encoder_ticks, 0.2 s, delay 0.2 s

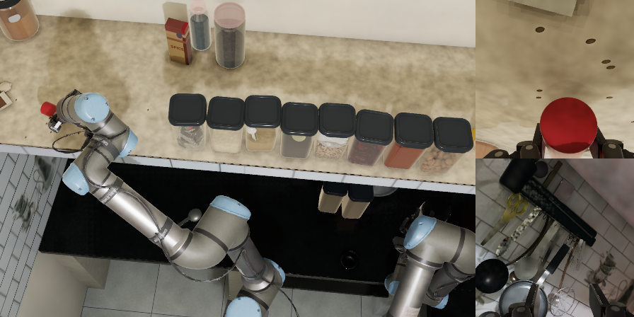R joints 85 -38 135 -288 -92 -36, 538 -236 451, 97 -13 23, -24 -80 56, 50. L joints -16 -111 -35 -78 87 171, 341 982 918, 22 65 -72, -97 19 -13, 43. Camera -325 240 2228, 45 12 -89, 27 -96 0
3015,1615,3582,-1233,997,1643,50,1869,782,1647,1156,3041,3993,43

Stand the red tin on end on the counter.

3015,1615,3582,-1233,997,1643,50,1912,797,1618,1204,3016,3947,3
